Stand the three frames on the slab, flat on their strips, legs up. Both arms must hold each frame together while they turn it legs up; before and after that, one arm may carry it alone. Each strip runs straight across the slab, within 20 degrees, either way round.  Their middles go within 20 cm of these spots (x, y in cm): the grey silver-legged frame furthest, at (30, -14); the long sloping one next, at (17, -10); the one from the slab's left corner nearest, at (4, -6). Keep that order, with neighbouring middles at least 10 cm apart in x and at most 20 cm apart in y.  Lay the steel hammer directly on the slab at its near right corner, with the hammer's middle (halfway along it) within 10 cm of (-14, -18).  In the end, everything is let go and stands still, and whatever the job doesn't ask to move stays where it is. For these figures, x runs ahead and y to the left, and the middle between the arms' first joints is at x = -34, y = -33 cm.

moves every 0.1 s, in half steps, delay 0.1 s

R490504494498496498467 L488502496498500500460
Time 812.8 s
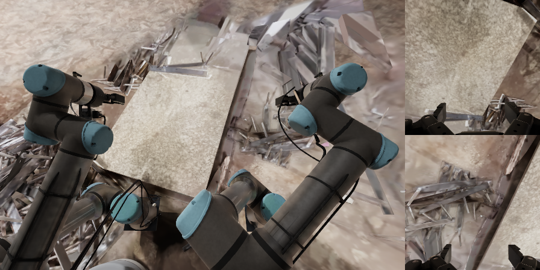C560 R585648366500589546400497504087 L404643370503587550400502501088

R480508490496494498467 L478504490498500500460
R452520473490484494467 L446508477494502500460
R427530459486476492490 L419512465490502502490
R391544436478462488481 L377518446484502502460
R363556420474454484495 L343522433480502502460
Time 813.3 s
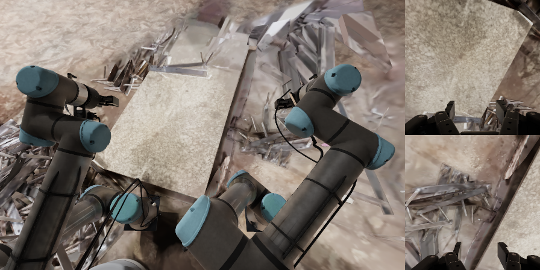C560 R580650364499590543400499499057 L398644368503588548400502502058

R340564405468444479500 L317524421476504502469
R326570397466440477500 L301528413476504502473
R318574391464436477500 L294528408474504502478
R314574387464436475500 L290528404474504502489
R314576387464436475500 L286530402474504502500
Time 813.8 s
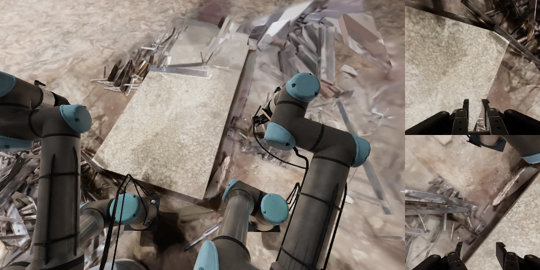C560 R556660350498596528405507470055 L371648356502593537400501503021

R314576385462434475500 L286530402474504502500
R316578385464434475500 L286530402474504502500
R318580383464434475500 L286530402474504502500
R330586375468436477500 L288530404474504502500
R342592369470436477500 L288530404474504502500
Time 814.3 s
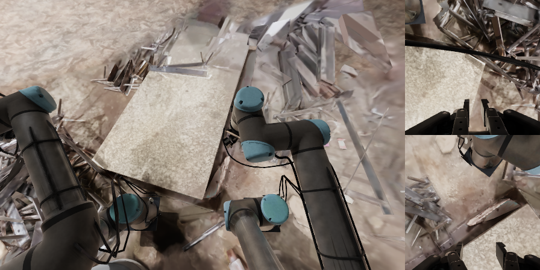C560 R528671334504600509421508439055 L339652343501597524400500505021

R360604358476438480500 L286530402474504502500
R377612348480438482500 L286532402472504502500
R393620340486438486500 L286536402474504502500
R403626334488440488500 L288540404476504502500
R411630330490440490500 L294556408482504502500
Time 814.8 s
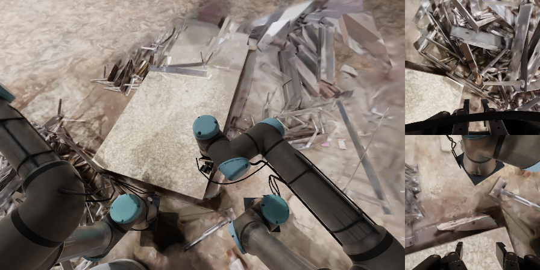C560 R507687313512599499446506416055 L307657329501599510400500507021

R415632328490440490500 L299572413488502502500
R419632329490440490500 L309594421496502502500
R419630331490442490500 L319612427502502504500
R429618347490448492500 L343614437508502504500
R436606363492454494500 L363612446510502502500
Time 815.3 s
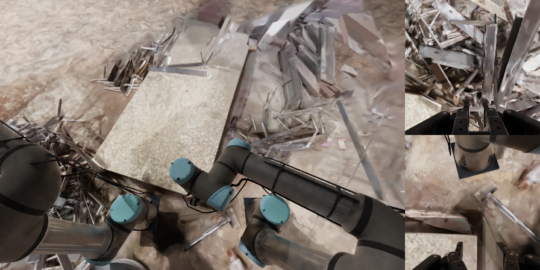C560 R493706288518598499475504403055 L278668316500600505400499509021

R452582393494464494500 L397590460510502502500
R465562419496472496500 L422570471508502502500
R477540448498482498500 L450546481
R487524470498490498500 L470526489
R492512484 L484514494
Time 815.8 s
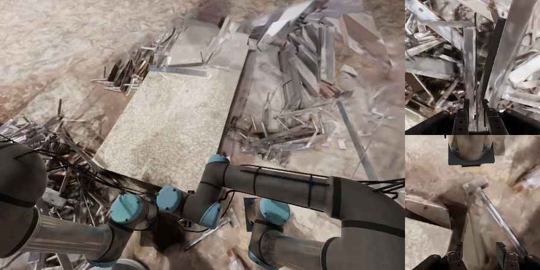C560 R486718273521598500493501400055 L263681311499600509401498510021

R496506492 L492506498
R498504496 L496504498
hold
hold
hold
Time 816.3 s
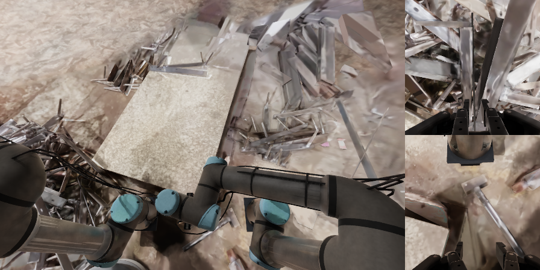C560 R486719271521598500495501400055 L261682310498600510401497510021

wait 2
L500512502
L500522502
L498552502
L498576504
R510508496500494500495 L498594504
R518518494500490500495 L498602506
R542544485500474500495 L498600506
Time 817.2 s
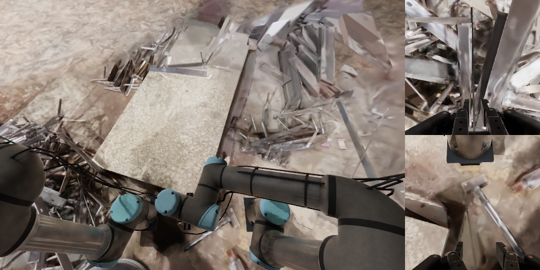C560 R486719271521598500495501400055 L261690310498600510401497510021

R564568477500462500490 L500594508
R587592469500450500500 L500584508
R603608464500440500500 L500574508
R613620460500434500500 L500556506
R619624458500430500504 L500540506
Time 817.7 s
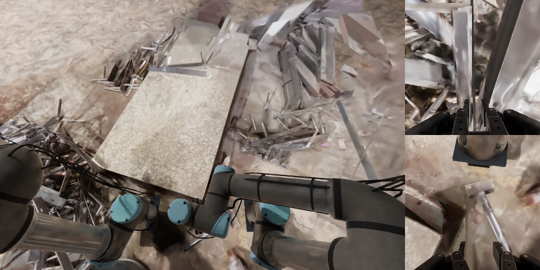C560 R495730267520598504515500401045 L260704311498600510401497510021

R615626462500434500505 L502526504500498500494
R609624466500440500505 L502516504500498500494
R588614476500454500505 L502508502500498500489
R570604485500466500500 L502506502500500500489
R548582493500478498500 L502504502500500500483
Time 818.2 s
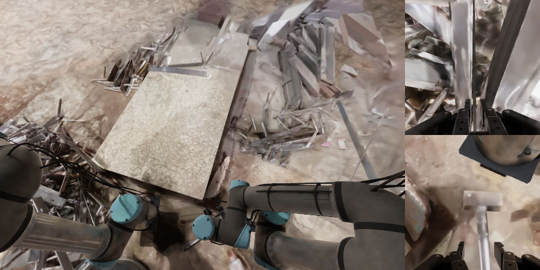C560 R511748262518598510546501411050 L260708311498600510400497509016

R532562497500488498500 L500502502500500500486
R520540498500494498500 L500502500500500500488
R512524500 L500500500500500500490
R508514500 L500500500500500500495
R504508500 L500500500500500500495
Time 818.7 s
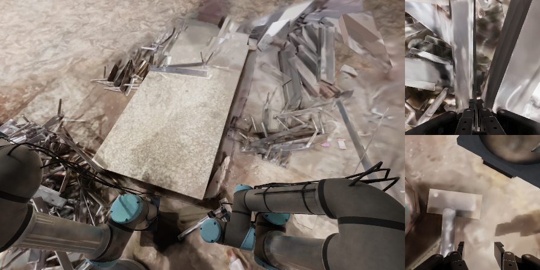C560 R515757262518598511552500414050 L260708312498600510400497509006

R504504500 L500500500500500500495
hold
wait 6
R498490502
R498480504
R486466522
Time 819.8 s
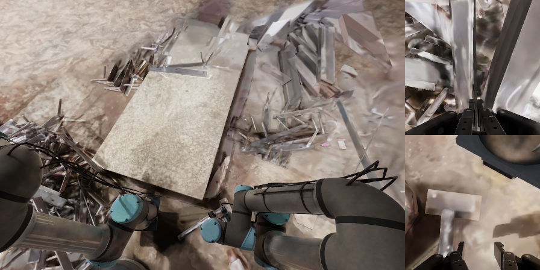C560 R516757262518598511552500414050 L260708312498600510400497509006

R473454540
R461464561500498502500
R453478579
R461504573
R471526562
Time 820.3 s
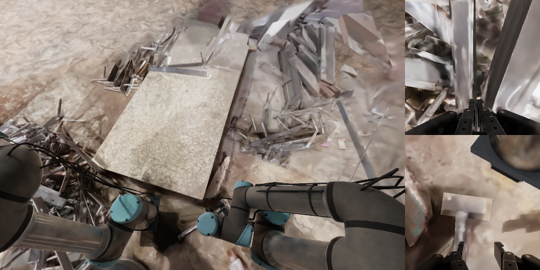C560 R512752268518598511552500415050 L260708312498600510400497509006

R483534542
R492536526
R498526514
R500518508
R500510504
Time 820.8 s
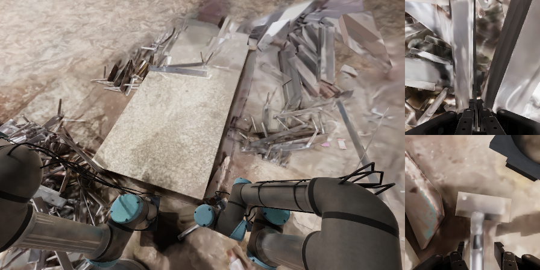C560 R510757274517598511553500415050 L260708312498600510400497509006

R500504502
hold
hold
hold
R500508500500500498495 L500498500
R502516502500500498495 L500496500500504500495
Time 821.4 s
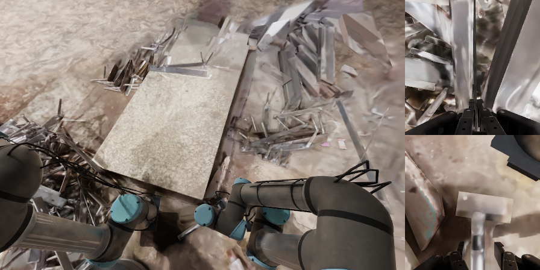C560 R510757275517598511553500415050 L260708312498600510400497509006

R504534502500500498495 L500490498500506502495
R506550504 L500482496500510502495
R506552504 L500470492500512502495
R506546504 L498456488500514502495
R506532502500500500491 L494434482500512502495
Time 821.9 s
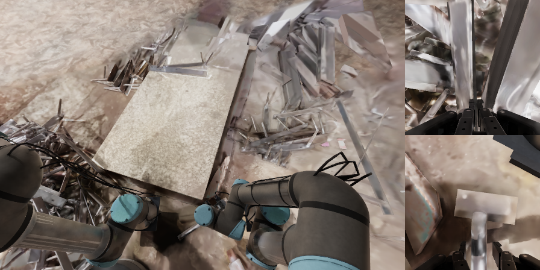C560 R510763275518598511553500415045 L261707311499600509401497513006

R504518502500500500491 L492418478500510502495
R502502500500500500460 L496392480498506502495
R500492500500500500460 L500372480496502502495
R500472500500500500462 L526364494492502502495
R500456500500500500464 L550360505490502504495
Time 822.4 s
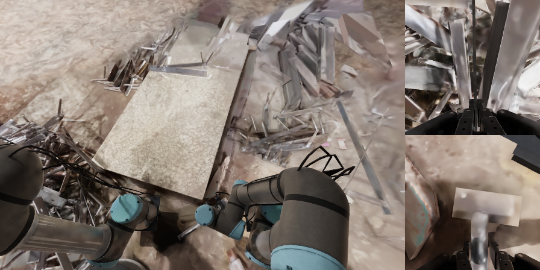C560 R511765275518598511553500415031 L260696309499600509402497517006

R498426502500500500473 L594378528492504504495
R496402502500500502473 L629396546494508504495
R496374502500500502473 L661418563496512502495
R496352502 L685436571496514502495
R488348512500506500490 L695448577496516500495
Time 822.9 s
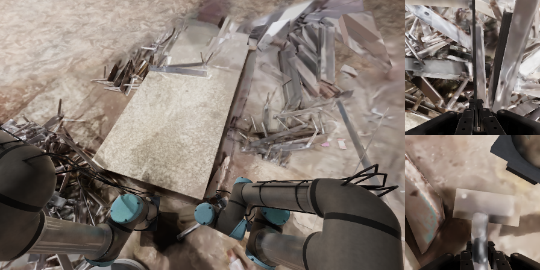C560 R511754275518598511553500415026 L275679314498600505402497520006

R480352524500510500490 L699454577498518500495
R453380553500526500490 L703456580498518500495
R431408579500538500490 L705458580498518502495
R406440608500552502490 L707458580498518502495
R388466630500562500490 L709458580498518502495
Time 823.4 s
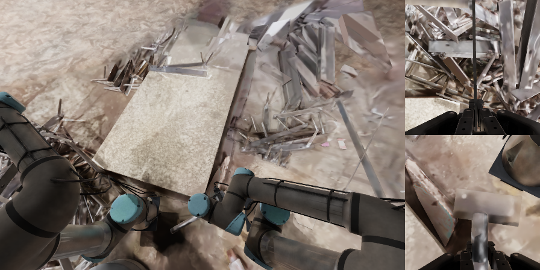C560 R506735281519598509545500411026 L305672326498600503404497529006

R375482646500568500490 L709458580498518502495
R367492656500572500490 L709458582498518500495
R363498660502574502490 L709458582498518500495
R361502662502574502490 L709460582498518500495
R371512650502568502490 L707460580498518500495
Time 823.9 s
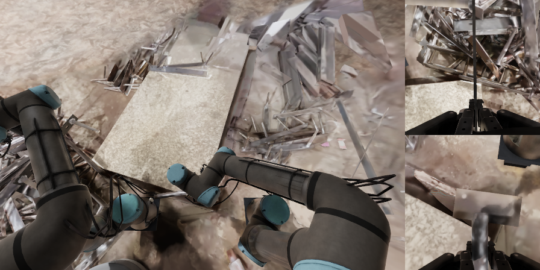C560 R488732302522598502512499401026 L336666340498600502408497538006

R382522636500562500490 L707460580498518500495
R410544606500548500490 L705460578500518500495
R433562579500536500490 L703458578500518502495
R457574549500524500490 L695460575500518502495
R473580530500514500490 L687458573500516502495
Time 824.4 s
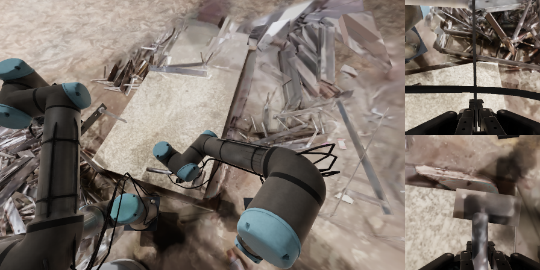C560 R472737320521598496482500402026 L367661352498600501412498547006

R486570516500508500490 L653466559500514500495
R492560508 L619472546500510500495
R496542502 L578480529500506500495
R498528500 L546486517
R498516500 L524490508
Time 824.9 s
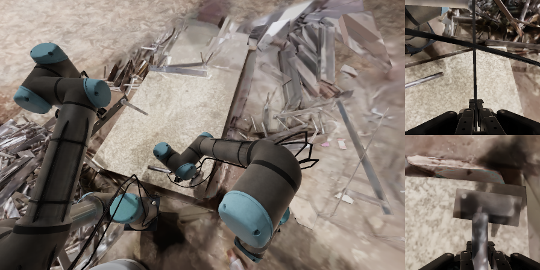C560 R470747323521598495478500402026 L388657361498600501415498552006

R498508500 L512492504
R498504500500500502531 L506494502
R498502500500500502531 L502496500
R498500500500500502531
R500500500500500500531
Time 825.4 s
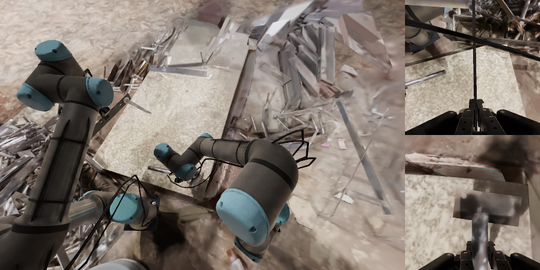C560 R470748323521598495478500403029 L391656362498600501415498553006

R500488502500500500526
R502478504500500500511
R502444510
R500414518
R495376530502506506500
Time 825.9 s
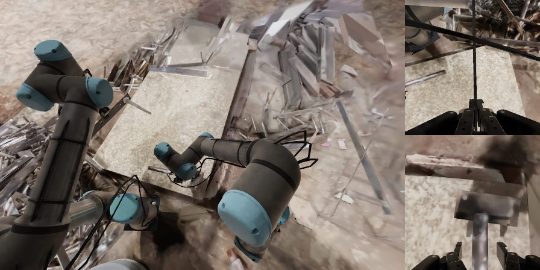C560 R470746323521598495478500403057 L391656362498600501415498553006

R491348540502512510500
R485332554504526522500
R477324564505540534500
R469328575507558548500
R461334583507570560500
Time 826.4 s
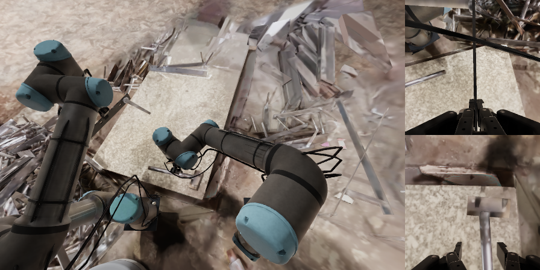C560 R468724330512599495469499405058 L391656362498600501415498553006

R454338591509580568500
R450342597509586572500
R450342599511590576500
R450346599509592576500
R450346599509592578500
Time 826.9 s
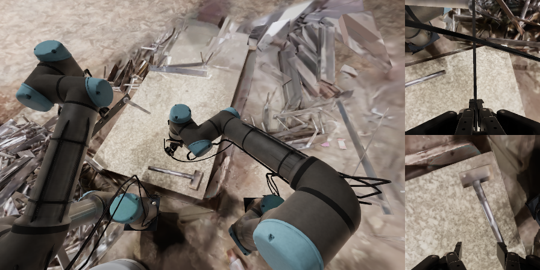C560 R461700343476597502435486425058 L391656362498600501415498553006

R450346599509592578500
R447354583507588582500
R441362567503584584500
R431380531496572588500
R422398501492564592500
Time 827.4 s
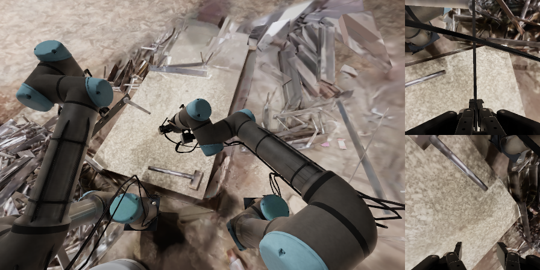C560 R452679357445579525419457460058 L391656362498600501415498553006

R413418464488552596500
R407436436484542598500
R403452416484534598500
R402460402482528598500
R402464396482526596500
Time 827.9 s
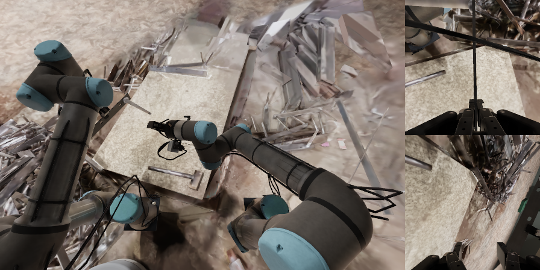C560 R439666353422547541442420483058 L391656362498600501415498553006

R404466394482524596500
R412470402484522588500
R422472409485520582500
R439480427487516566500
R453484445491512552500
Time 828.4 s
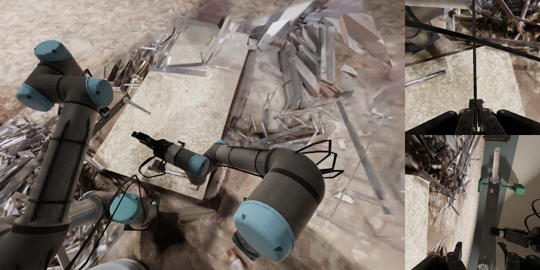C560 R424661339414512549484401495058 L391656362498600501415498553006

R471490463493508534500
R482494480496504520500
R490498490498502510500
R494498496
hold
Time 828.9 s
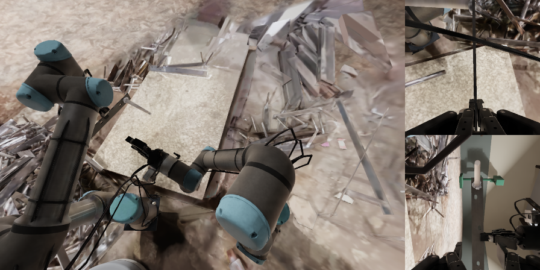C560 R420660333415498553501400498058 L391656362498600501415498553006

hold
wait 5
R490502506
R478500514
R449498531502500500500
R423496549504498502500
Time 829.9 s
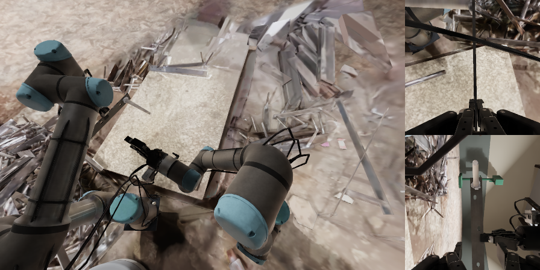C560 R418660334415498553502400499058 L391656362498600501415498553006

R395494568
R373492582506498502500
R365492584506498502500
R363492584506498502500
R377494576
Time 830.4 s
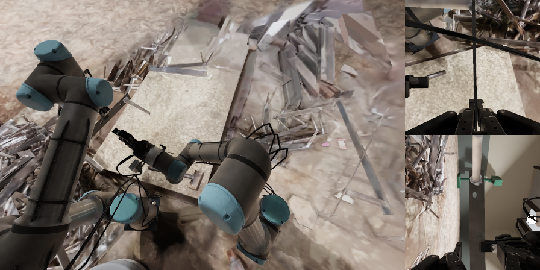C560 R403659344415496552503400497058 L391656362498600501415498553006

R391494566
R413496552
R431496543
R451498529
R468498519
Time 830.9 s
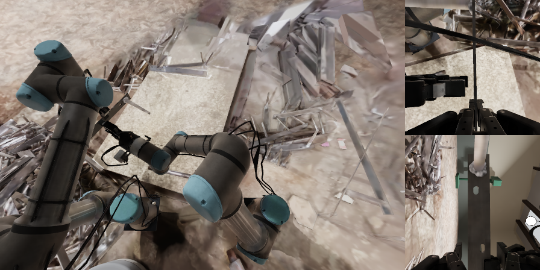C560 R387658353415494552504400495058 L391656362498600501415498553006

R480500512500500500489
R488500506500500500489
R494500504500500500460
R496500502500500500460
R500502504500498498460 L502500502500498498495
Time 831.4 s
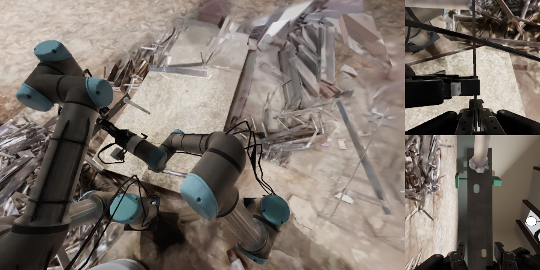C560 R384658355415494552504400495048 L391656362498600501415498553006

R504504504498496498460 L502502506498494498495
R510506510496486494461 L506504514496486492495
R518510514494480490460 L510506522494480488495
R528514522492468484460 L515512532492468482495
R538518529490460478490 L519516542492460476495
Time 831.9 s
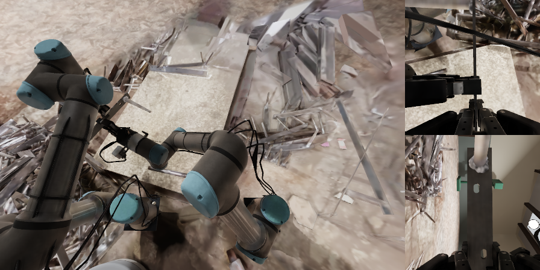C560 R385658356412497548502400496039 L391656363500600500413500548006

R547520537488450472490 L525520552491452470495
R555524543489444468490 L529526561489444464495
R563524549489440464490 L533528565491442460495
R567524553489440462490 L535532569491440456495
R567524555491442462490 L539530569493442456495
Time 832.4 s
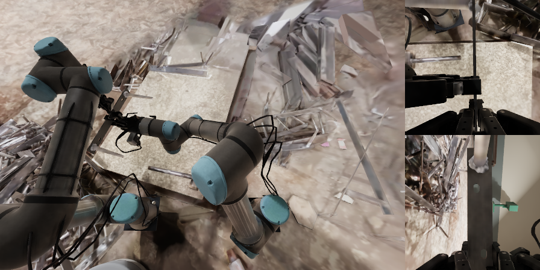C560 R391662362404513524486401500039 L395660370517599497405517525006

R567522557493444462490 L539530569495444456495
R563522555497448462490 L537528565497448458495
R561522553499450462490 L537528563499452458495
R559522551501452462490 L537526559501454460495
R559522549503454464490 L537524557503458462495
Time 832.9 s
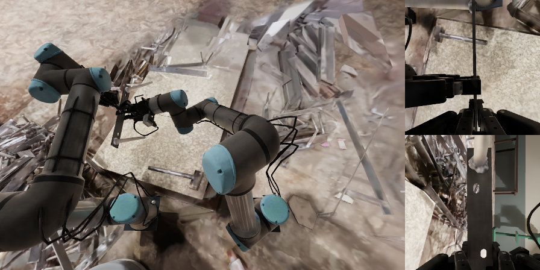C560 R400667371406535496466406496039 L401664380539592503408539497006

R559524549505454462490 L537524557505458462495
R561524551507454462490 L539526557507458462495
R565526555511454460490 L541528559509458460495
R569528557513452458490 L543528559511456458495
R571532563517450458490 L547532561515454456495
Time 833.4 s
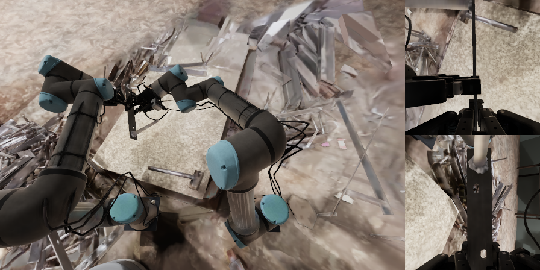C560 R408671380419553477449415483039 L407668389555582516420557479006

R573534567519448456490 L549532559517452454495
R573534571521448456490 L551532559521452454495
R571536571523450458490 L553530555523452456495
R569534571523452460490 L553530553525454458495
R569534571525454462490 L553528549525456460495
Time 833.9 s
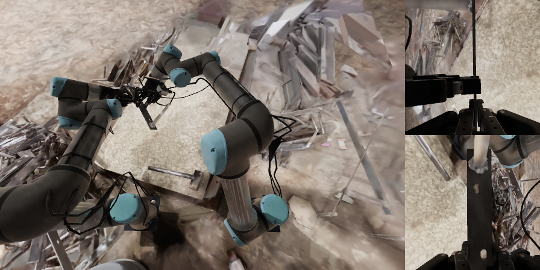C560 R418676391441572465439431460039 L414672399565566538442575468006

R567534569527456464490 L553528547527458462495
R565534569527458466490 L553526547527458462495
R563534569529460468490 L553526547529458464495
R563534571531460469490 L553526547531458465495
R565536575535460471490 L555526549535458467495
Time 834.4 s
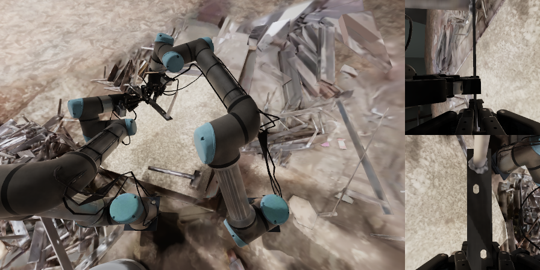C560 R428680401463586465440449438039 L422677407564547561465588468006

R567536577537458471490 L557526551537458467495
R571536583541456471490 L561528553541456467495
R572536587543454471490 L563530557545454467495
R573534585544454473490 L561530557545454471495
R571532583544456475490 L561532557544456473495
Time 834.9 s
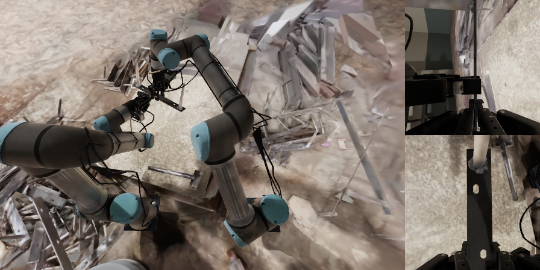C560 R438685413484596477450472418039 L430682416553524581486597481006

R561528571540462477490 L553528551540460477495
R553522561536466481490 L547524545536466481495
R541516545528474484490 L537516537528474486495
R529512531520480488490 L528510528522480490495
R520508516514488492490 L518504518514488494495
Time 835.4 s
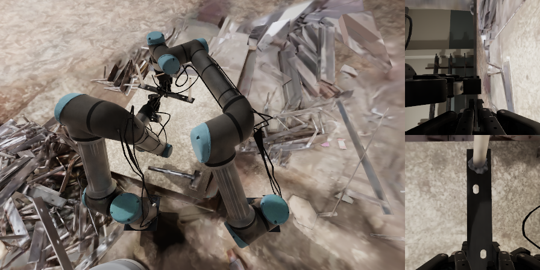C560 R447689423498600495465495406039 L438687424537502593498600499006

R510506508508492496490 L510502510508492496495
R506504502 L506498506504496498495
L502498502
hold
R500502496
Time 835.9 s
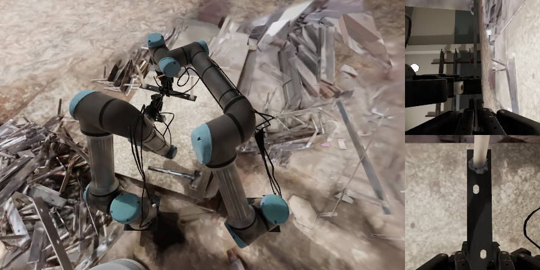C560 R449690426500600500469500405039 L440688426534498594500600503006

R500502496
R500502496
R500500496
R500500496
R500500496
R500500496
R500500496
R500502496 L500496500502500500515
R500500496 L500496500502500500515
R500502496 L498496496502500500515
